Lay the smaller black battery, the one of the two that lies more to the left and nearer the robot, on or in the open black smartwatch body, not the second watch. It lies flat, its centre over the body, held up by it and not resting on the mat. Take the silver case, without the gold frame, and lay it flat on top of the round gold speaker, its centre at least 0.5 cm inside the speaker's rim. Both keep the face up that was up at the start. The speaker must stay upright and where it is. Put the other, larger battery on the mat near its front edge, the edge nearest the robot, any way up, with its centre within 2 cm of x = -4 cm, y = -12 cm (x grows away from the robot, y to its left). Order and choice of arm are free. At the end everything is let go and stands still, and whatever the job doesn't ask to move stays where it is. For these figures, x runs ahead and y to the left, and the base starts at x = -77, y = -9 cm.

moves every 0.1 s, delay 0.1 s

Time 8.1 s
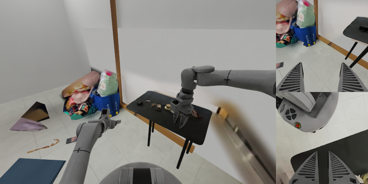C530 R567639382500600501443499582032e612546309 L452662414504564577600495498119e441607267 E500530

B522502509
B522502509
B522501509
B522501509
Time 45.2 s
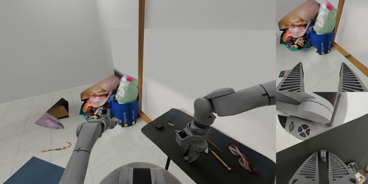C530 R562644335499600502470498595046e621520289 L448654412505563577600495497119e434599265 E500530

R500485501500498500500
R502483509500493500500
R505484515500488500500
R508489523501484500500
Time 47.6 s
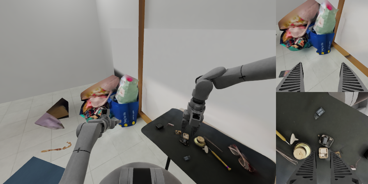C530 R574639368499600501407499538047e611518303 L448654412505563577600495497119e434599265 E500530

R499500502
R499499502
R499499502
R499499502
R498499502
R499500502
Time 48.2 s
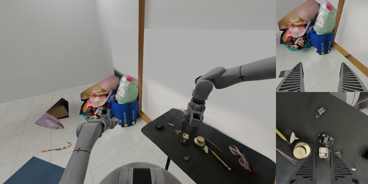C530 R574639368499600501407499537047e611518303 L448654412505563577600495497119e434599265 E500530

hold
hold
hold
R499504500
R499507500
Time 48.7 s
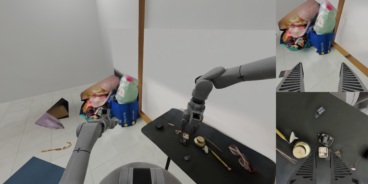C530 R573639369499600501407498537047e610519303 L448654412505563577600495497119e434599265 E500530

R501507500
R501506501
R501506501
R501506501
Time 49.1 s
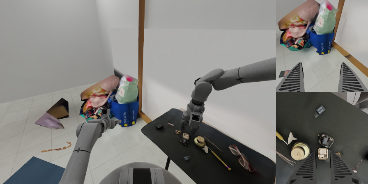C530 R573642368499600501407498537047e610520304 L448654412505563577600495497119e434599265 E500530

R501506501
R501505501
R500502501
R500501502
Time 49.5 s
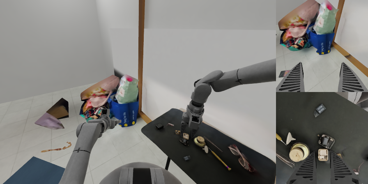C530 R573643368499600501407498537047e610521304 L448654412505563577600495497119e434599265 E500530

hold
hold
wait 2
R500500500500501500495
R500500500500501500495
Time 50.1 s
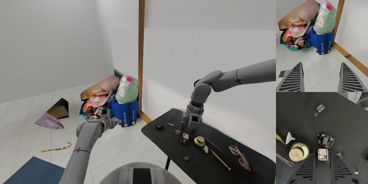C530 R574644369499600501407498537046e610521304 L448654412505563577600495497119e434599265 E500530

R500500499499500500493
R500500499499500500493
R500500499500500500493
R500500499500500500493
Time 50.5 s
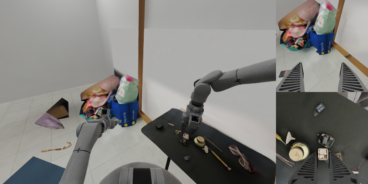C530 R573644368499600501407498537036e609521304 L448654412505563577600495497119e434599265 E500530

R501500501500500500493
R502500502500500500493
R500500500500500500493
R499500499500500500495
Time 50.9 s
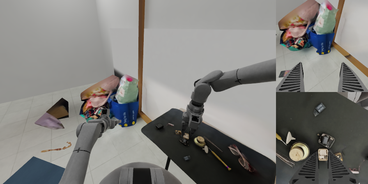C530 R574644369499600501407498537030e610521304 L448654412505563577600495497119e434599265 E500530

R500500500500500500495
R501492501500500500507
R501484501
R502480499
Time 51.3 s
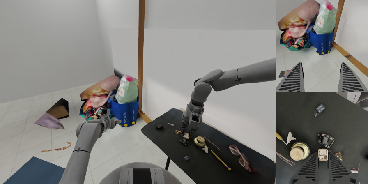C530 R574641369499600501407499537030e610519303 L448654412505563577600495497119e434599265 E500530

R504479498
R509483494
R514487491
R522492488
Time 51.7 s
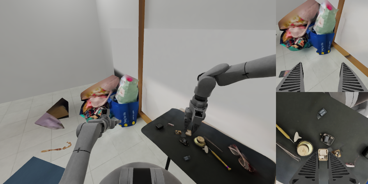C530 R577634367498600501407498537030e613516300 L448654412505563577600495497119e434599265 E500530

R525496487
R517498490
R513500492
R514502492
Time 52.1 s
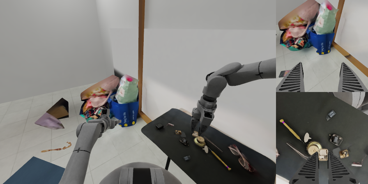C530 R585633363499600501407499537030e617516295 L448654412505563577600495497119e434599265 E500530

R513502492
R510502493
R508502494e506506492
R506502495
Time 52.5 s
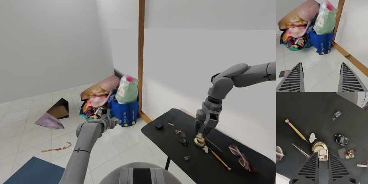C530 R589633361499600501407498537030e619517292 L448654412505563577600495497119e434599265 E500530

R504504494
R503506495
R503507496
R502507496
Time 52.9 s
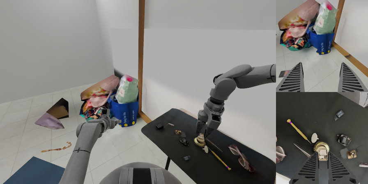C530 R590634360499600501407498537030e620518290 L448654412505563577600495497119e434599265 E500530

R503507496
R502505497
R502504497
R501503498
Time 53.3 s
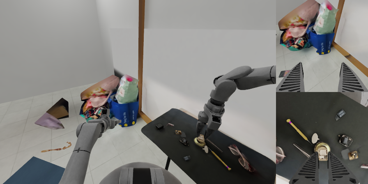C530 R591635360499600501407498537030e620518290 L448654412505563577600495497119e434599265 E500530

R501502498
R501502497
R500502497
R500502498
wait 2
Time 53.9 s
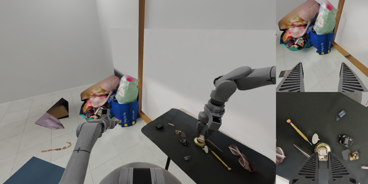C530 R591636359499600501407498537030e620519290 L448654412505563577600495497119e434599265 E500530

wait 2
R500500500500500500521
R500499500500500500521
R500492500500500500513
R500485501
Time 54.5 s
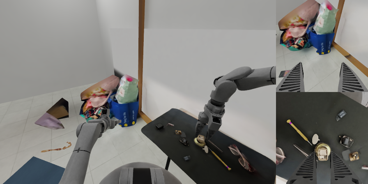C530 R591635359499600501407499537048e621518290 L448654412505563577600495497119e434599265 E500530

R499473501
R499464501
R499462503
R500465503
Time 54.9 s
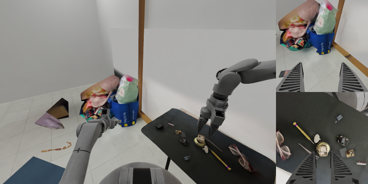C530 R591623359499600500407499537048e621515288 L448654412505563577600495497119e434599265 E500530

R500480502
R499492502
R499498500
hold
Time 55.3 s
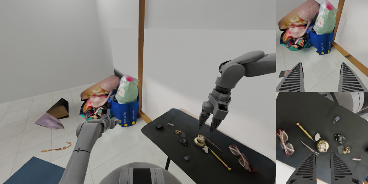C530 R591618359499600501407499537048e622513287 L448654412505563577600495497119e434599265 E500530

hold
hold
hold
hold
